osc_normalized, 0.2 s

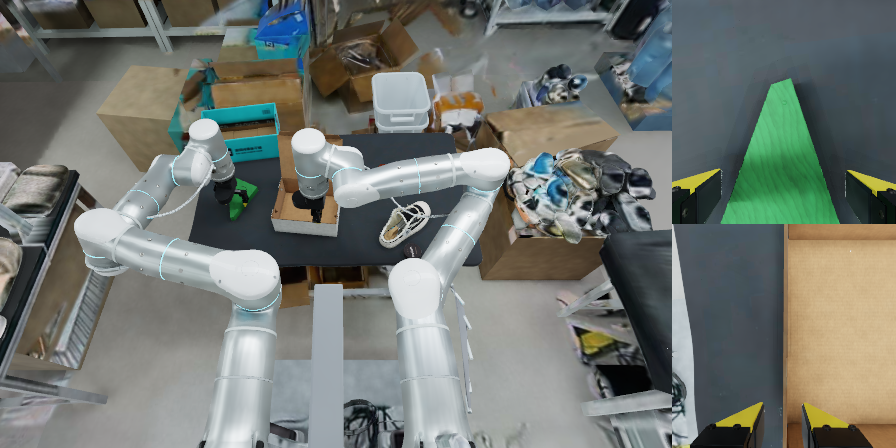R 618 74 130, 1 0 -100, 99 -11 1, 26. L 768 444 37, 0 1 -100, 13 99 1, 85. Camera -117 -18 1266, 53 2 -85, 0 -100 -2

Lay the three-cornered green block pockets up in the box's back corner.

[0.000, 0.000, 0.000, 0.000, 0.000, 0.000, 0.40, -0.002, -0.001, -0.024, 0.000, 0.000, 0.000, -0.98]
